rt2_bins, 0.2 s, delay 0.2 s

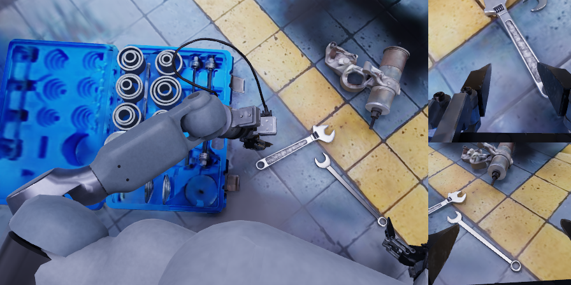R 300 -341 236, 78 20 -59, 26 -97 2, 101. L 393 23 126, 28 -51 -81, -91 -41 -5, 46. Camera 94 58 1203, 20 9 -98, 39 -92 0

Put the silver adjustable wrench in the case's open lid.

0 128 128 128 128 128 128 0 135 112 114 124 128 149 144
